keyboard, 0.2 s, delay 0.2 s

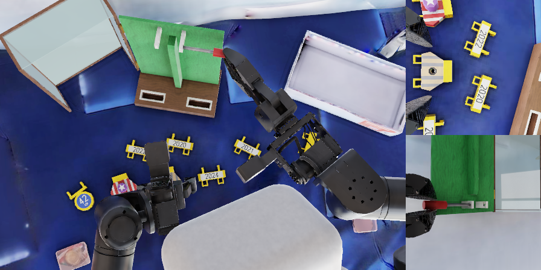R 47 811 308, -62 1 78, -1 -100 0, 15. L -87 1123 94, -4 95 30, 99 0 14, 80. Camera 1132, 0 98 19, 100 0 0

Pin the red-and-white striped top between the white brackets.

R> x13 L> a2 r27 s1
